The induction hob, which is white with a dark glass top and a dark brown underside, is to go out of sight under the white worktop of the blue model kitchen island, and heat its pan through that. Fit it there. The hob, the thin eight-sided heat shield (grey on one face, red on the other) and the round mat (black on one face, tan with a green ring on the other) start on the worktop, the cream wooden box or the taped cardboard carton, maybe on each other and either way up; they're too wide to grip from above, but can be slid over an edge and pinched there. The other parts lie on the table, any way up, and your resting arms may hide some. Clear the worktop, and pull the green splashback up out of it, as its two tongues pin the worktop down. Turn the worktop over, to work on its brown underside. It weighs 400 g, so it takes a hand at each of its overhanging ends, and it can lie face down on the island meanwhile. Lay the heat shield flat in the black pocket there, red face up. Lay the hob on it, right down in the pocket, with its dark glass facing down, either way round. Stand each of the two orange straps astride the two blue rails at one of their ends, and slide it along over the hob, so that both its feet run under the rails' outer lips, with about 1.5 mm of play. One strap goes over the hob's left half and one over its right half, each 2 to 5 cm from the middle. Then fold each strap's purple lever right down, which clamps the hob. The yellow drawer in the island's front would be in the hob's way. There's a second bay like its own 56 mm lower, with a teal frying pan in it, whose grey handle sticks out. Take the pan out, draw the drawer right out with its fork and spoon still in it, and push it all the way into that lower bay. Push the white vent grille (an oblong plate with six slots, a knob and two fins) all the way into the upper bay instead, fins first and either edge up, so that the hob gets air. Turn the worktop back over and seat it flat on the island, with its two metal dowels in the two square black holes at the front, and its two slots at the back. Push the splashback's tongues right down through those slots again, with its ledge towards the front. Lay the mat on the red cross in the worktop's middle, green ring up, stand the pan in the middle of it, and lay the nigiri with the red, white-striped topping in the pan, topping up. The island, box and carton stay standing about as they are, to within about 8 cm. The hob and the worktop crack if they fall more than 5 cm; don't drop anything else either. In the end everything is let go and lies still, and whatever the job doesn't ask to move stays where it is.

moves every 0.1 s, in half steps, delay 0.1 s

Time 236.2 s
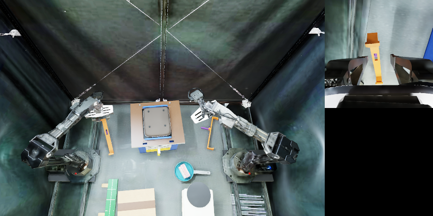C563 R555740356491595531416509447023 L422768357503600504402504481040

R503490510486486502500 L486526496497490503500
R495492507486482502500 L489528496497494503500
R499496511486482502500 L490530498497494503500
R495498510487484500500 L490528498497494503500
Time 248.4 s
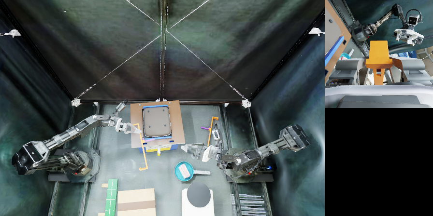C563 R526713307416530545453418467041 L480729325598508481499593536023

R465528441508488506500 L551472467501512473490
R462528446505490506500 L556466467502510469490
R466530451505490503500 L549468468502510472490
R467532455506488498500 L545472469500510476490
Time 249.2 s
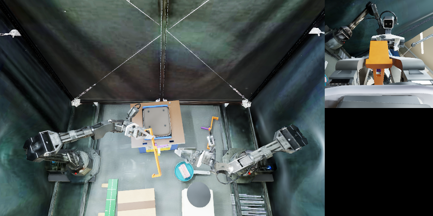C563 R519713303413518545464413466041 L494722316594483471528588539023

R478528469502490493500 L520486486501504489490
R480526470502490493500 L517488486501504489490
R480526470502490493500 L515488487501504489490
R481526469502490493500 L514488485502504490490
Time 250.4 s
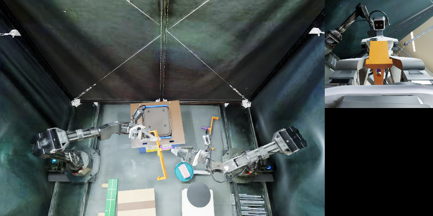C563 R516715304413519546463414465041 L500719313591474468538584540023

R487518464502490493500 L502494493
R487520464502490493500 L502496493
R486520462502490493500 L502494493
R487520464502490493500 L502496493
R487518464502490493500 L502496493
R487518464502490493500 L502496493
R487518464502490493500 L502496493
R487518464502490493500 L502496493
R487518464502490493500 L502494493
R487518464502490493500 L502496493
R487518464502490493500 L502498493
R491514468500492494500 L502496496
R495508478500494497500 L502496496
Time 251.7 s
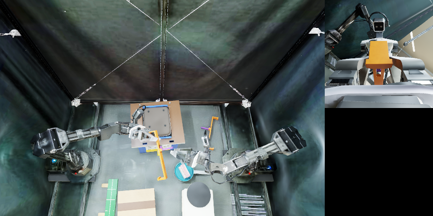C563 R514717302412520544462415464041 L500719313591473468538584539023

R497504490 L502496496
R498504494 L502498496
R499504496 L502498496
R499504496 L502498496
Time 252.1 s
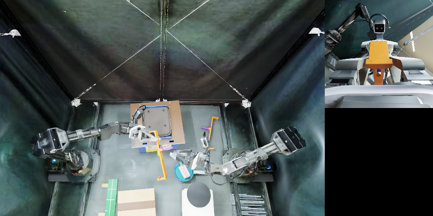C563 R514717300412521543462415464041 L500719313591473468538583539023

R499504496 L500498497
R499504496
R499504496
R499504496
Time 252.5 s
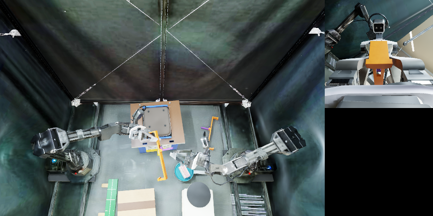C563 R514717300412521542462415464041 L500719312591473468539583539023

R478510505
R461514513
R460510518
R463504521
R467502517
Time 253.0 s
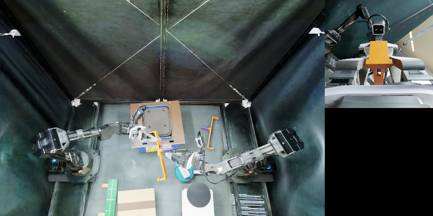C563 R509720301412521541462416462041 L500719312591473468539583539023

R472500516
R480500514
R484498511
R486498512
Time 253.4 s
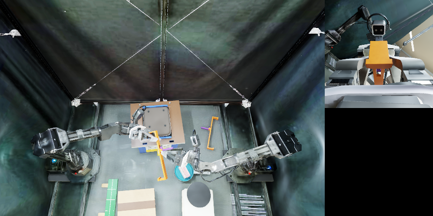C563 R504721303412522541462416462041 L500719312591473468539583539023

R486498512
R486496512
R488498510
R491496511
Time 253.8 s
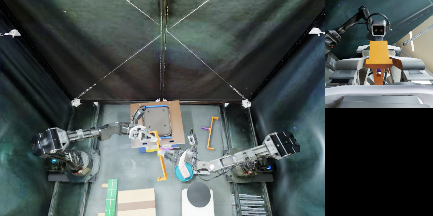C563 R502721304412522541462416462041 L500719312591473468539583539023

R495496510
R498496507
R500496506
R501494507
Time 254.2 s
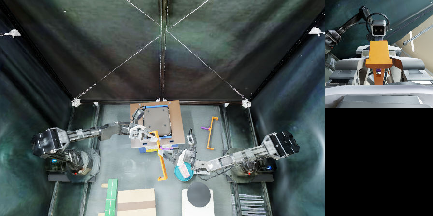C563 R501721304412522541462416462041 L500719312591473468539583539023

R501494507
R501494507
R501494507
R501494507
R500494506498502501477
R501496502498500501477
R501498502498500501467
R500498500501500502478
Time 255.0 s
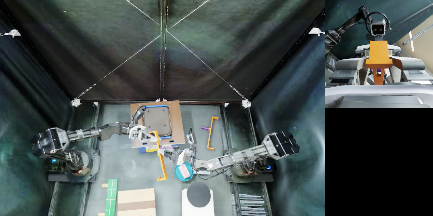C563 R501721305412521542462415463023 L500719312591472468539583539023

R500498500501500502479
R502498499500500500479
hold
hold
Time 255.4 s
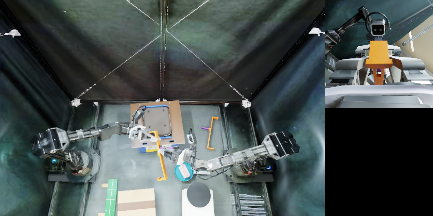C563 R501721305412522542462415464022 L500719312591472468539583539023

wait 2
L500502500500500500505
hold
L500500500500500500514
L500500500500500500512
L482506507500500500515
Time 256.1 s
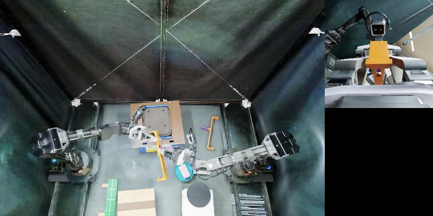C563 R501721305412522542462415464022 L500719312591473468539583540031

L464512513500500500508
L439518524500500500505
L424520531
L437518528
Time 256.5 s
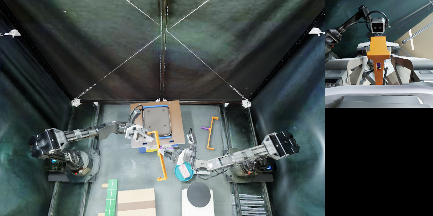C563 R501721305412522542462415464022 L492721315590473467540582540042

R512510526501506489490 L446516536497492508500
R524520553500512476490 L450514543496486517500
R524520556496514477490 L460512542497486515500
R528522563495516475490 L458514546499484517500
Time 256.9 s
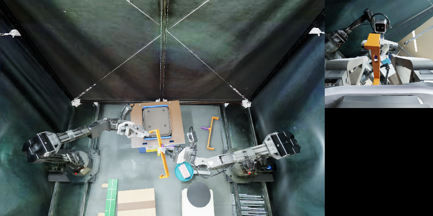C563 R503723309415529545453420463022 L485722320593477471534584542042

R530526566494516471490 L455518549498482520500
R527520559495514475490 L461516544499484517500
R528520560493514477490 L461516547497484518500
R531524563494514471490 L457518548497482521500
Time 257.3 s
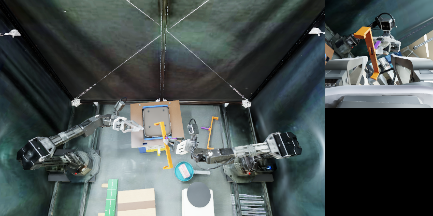C563 R508728320425542551438429468022 L479723327597486479522587544042

R525520557493512477490 L461516544499484517500
R528522560493514474490 L462516545499482517500
R529526562494514471490 L459518548498482520500
R524524556493512474490 L464514544499484517500
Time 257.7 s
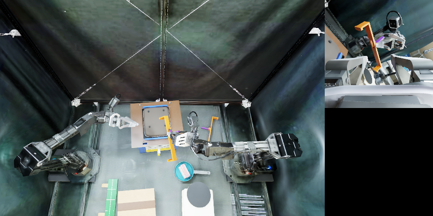C563 R513731330436554555425440473022 L473725334599497488508589546042

R524526559492512472490 L462510545500482516500
R528528563492512470490 L459508548499480517500
R525526557493512474490 L464504544499482514500
R526528562492512472490 L461508547500482516500
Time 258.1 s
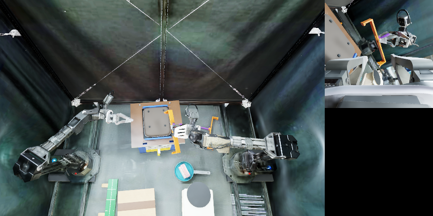C563 R518735340450566557414453479022 L466727340600508498494589546042

R529530565492510470490 L459508548500482518500
R525524557493510474490 L464506544499484514500
R525524560492512472490 L462506545500482516500
R528528563491512468490 L459508548499480517500
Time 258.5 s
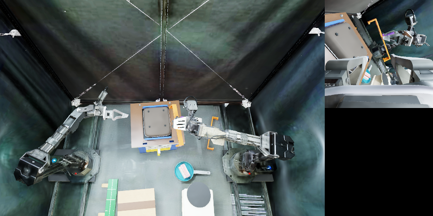C563 R523739350466575557406469484022 L460729347598517506482587545042

R524526556492510475490 L464504541499482514500
R524526556491510474490 L461504547500482516500
R520528554491508471490 L458506546499482517500
R516526547492508475490 L463506543499482514500
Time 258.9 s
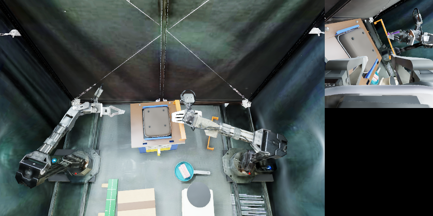C563 R527743360482581555402486489022 L455730353595527515469585543042

R506528534493508482490 L467504539500484513500
R498532523495506488490 L470502533499486511500
R494530518497506490490 L472502532498486510500
R495524515496504493490 L477502528498488507500
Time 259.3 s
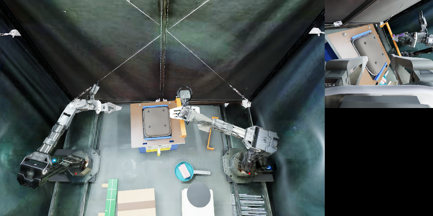C563 R528749365494585553400497492022 L449731359590536523458581540042

R495518512 L483502523500492506500
R492516509 L486500517498492504500
R492516507 L487498516498492501500
R490514503 L489500518498492501500
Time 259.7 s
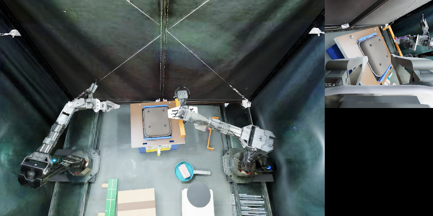C563 R527751366496585552400500492022 L447731361589538526454580539042

R491514505 L490500516498494501500
R490514503 L490498516498494501500
R491512502 L489500515498494501500
R496508501 L492500512
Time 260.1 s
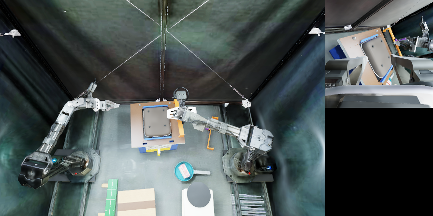C563 R526753366496585552400500492022 L446731362588539527452579539042

R496504501 L493500511
R497504503 L495500510
R497504500 L495500510
R497504500 L495500510
R497504500 L495500510
R498504501 L495500510
R498504501 L495500510
R498504501 L497498508
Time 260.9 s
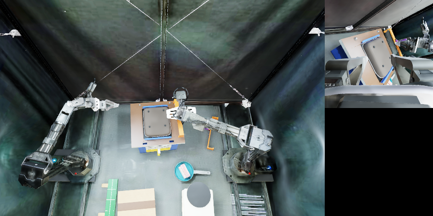C563 R526753367496585552400500492022 L446732362587540528452579538042

R497504500 L498500504
R497504500
R497504500
hold
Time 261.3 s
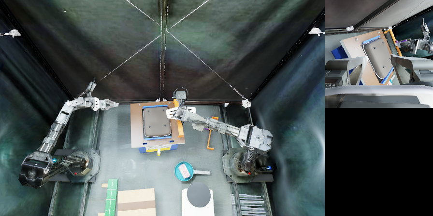C563 R526753367496585552400499493022 L445731363587540529451579538042

hold
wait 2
R494510500
R487518498
R490516498
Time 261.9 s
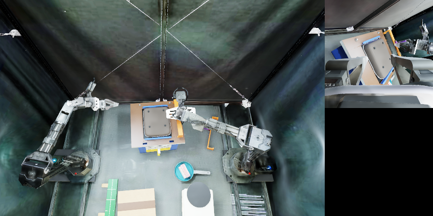C563 R525754367496586552400499494022 L445731363587540529452579537042

R489516496503498500490
R490516498
R492518499
R496518498
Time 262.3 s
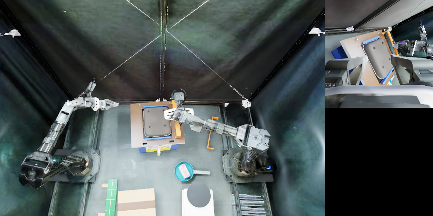C563 R523756367495585553400498493022 L445731363587540529452579537042

R499516498
R497516497
R497518497
R497518497
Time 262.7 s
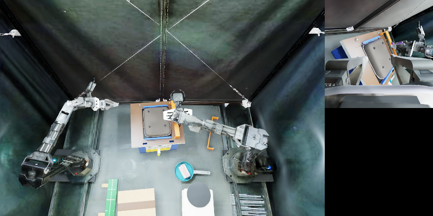C563 R521758367495585553400498493022 L445731363587540529452579537042

R500514497
R502512499
R502510496
R503508497
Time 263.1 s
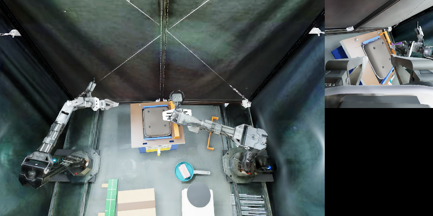C563 R521759367495585553400498493022 L445731363587540529452579537042

R502508496
R502508496
R505508496
R505508496
R505508496
R505508496
R505506496
R505508496
R503506497
R503506497
R503506497
R503506497
R503506497
R503506497
R503506497
R490502495
R479502494
R468502490
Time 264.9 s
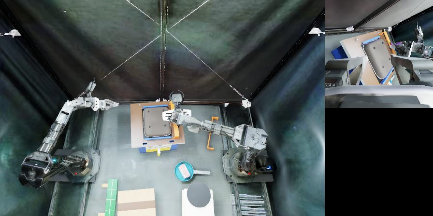C563 R520759367495584554400499493022 L445731363587540529452579537042

R460498490
R451498486
R447498487
R460498490
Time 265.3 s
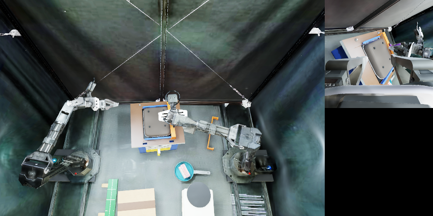C563 R515759366496584553400500493022 L445731363587540529452579537042

R464498492
R464496492
R464496492
R471496491
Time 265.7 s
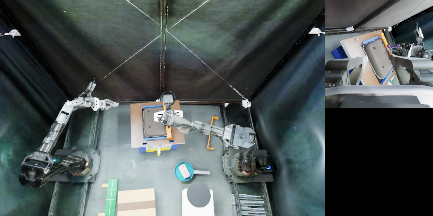C563 R509759365496584553400500494022 L445731363587540529452579537042

R475496492
R477496491500498503481
R477498491500498503481
R477496491498498501481
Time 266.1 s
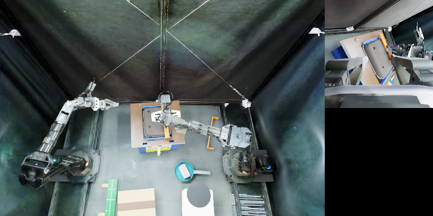C563 R507759365496584554400499494020 L445731363587540529452579537042

R478496490
R478496490
R482494492
R487496490
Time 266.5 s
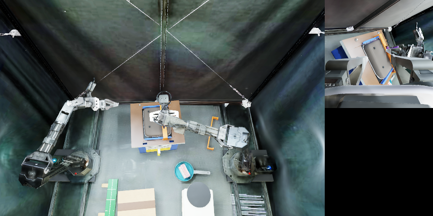C563 R504759365497585553400500495020 L445731363587540529452579537042

R489496491
R491496492
R491496492
R500500500500500500490
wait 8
R500500500
hold
hold
hold
hold
hold
hold
R501500502500500500514
R500498500
R502488490500500500513
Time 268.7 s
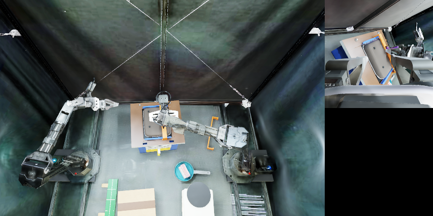C563 R504759365496585553400499494026 L445731363587540529452579537042

R504472483
R506454474
R505438469
R503426479502502506486
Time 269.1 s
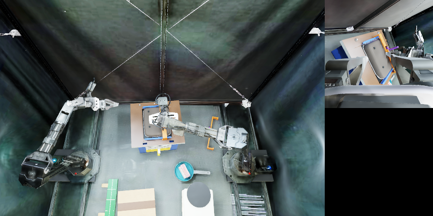C563 R505759361499586552400503494033 L445731363587540529452579537042

R504424489504502507486
R505426496504502507480
R504426499504502507488
R503434503504502507485
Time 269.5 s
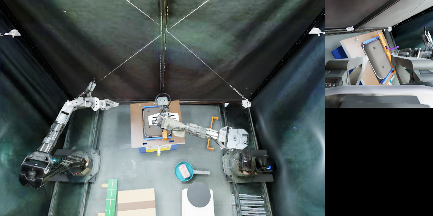C563 R505752357499585552400503494012 L445731363587540529452579537042

R502444506504502507491
R503462513502502506500
R503474519
R501484528
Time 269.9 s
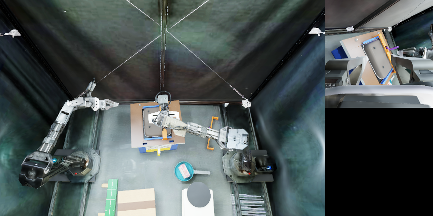C563 R504747357498585552400502494000 L445731363587540529452579537042

R500490540
R499496548
R500498550
R500502550
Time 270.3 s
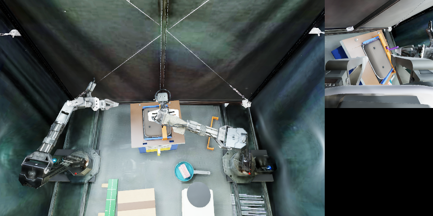C563 R504749361498585552400501493000 L445731363587540529452579537042

R502502548
R502506548504504505500
R503508547
R506506537
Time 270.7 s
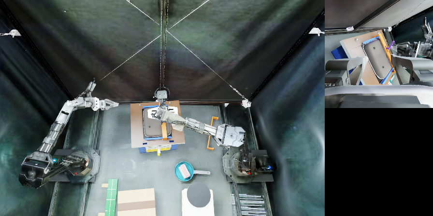C563 R503751366496585552400500493000 L445731363587540529452579537042

R508510530
R508512528
R509514526
R510510523
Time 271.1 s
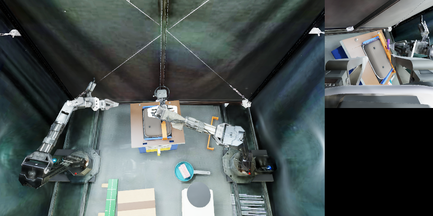C563 R502754369495585553400499493000 L445731363587540529452579537042

R511510522
R511510519
R511512519
R510510518
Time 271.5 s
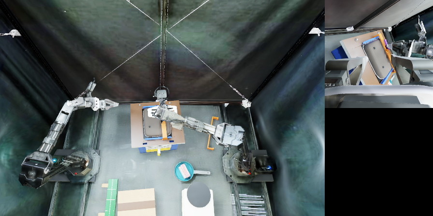C563 R502756370495585553400499492000 L445731363587540529452579537042

R510512518
R510512515
R510512515
R512512514
